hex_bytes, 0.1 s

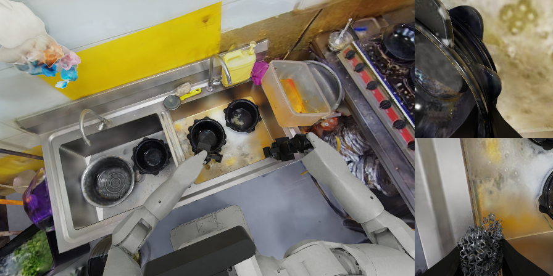R 304 1023 249, -29 96 1, -21 -7 97, 34. L -32 1196 302, -4 94 34, -28 32 -91, 11. Camera 1312, 0 95 30, 100 0 0

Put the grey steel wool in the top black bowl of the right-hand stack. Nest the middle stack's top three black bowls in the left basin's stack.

8458A68087C17C181AC0B8077FF7E88078037FAFFF
